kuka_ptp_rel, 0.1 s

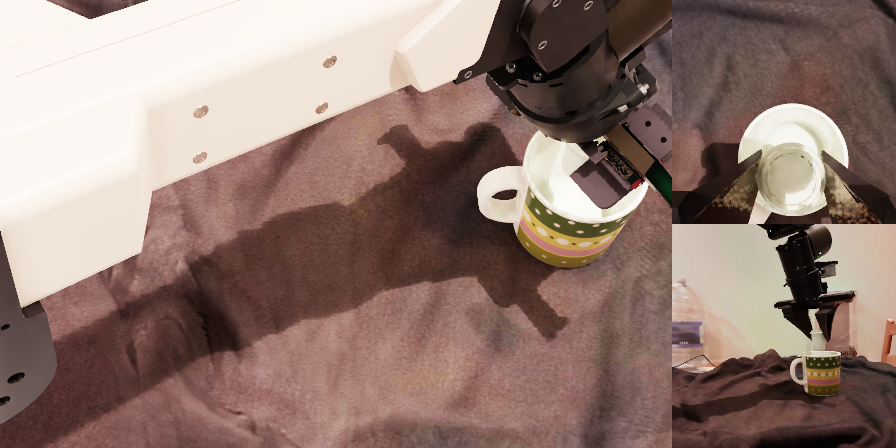R joints -44 138 129 -54 -2 0, 420 -397 115, 33 -30 -89, -68 -73 0, 34. Camera 62 -317 630, 45 11 -88, 23 -97 0

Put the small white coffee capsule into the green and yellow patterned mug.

PTP_REL {A1 0.04, A2 0.88, A3 0.16, A4 0.53, A5 0.01, A6 0.03}
GRIP(0.0)
